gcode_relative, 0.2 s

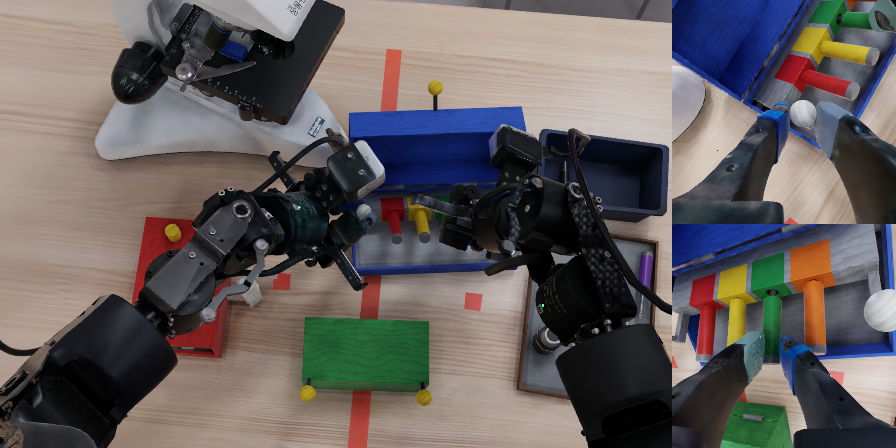R 352 -88 63, 25 29 -92, -11 -94 -33, 12. L 355 14 79, 43 -55 -72, -79 -61 0, 15. Camera 37 13 890, 35 3 -94, 9 -100 0

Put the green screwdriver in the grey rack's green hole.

T1 G91 G1 X3.8 Y0.5 Z-2.4 A0.0 B0.0 C0.0 S0.0
T2 G91 G1 X0.0 Y0.0 Z0.0 A0.0 B0.0 C0.0 S4.2
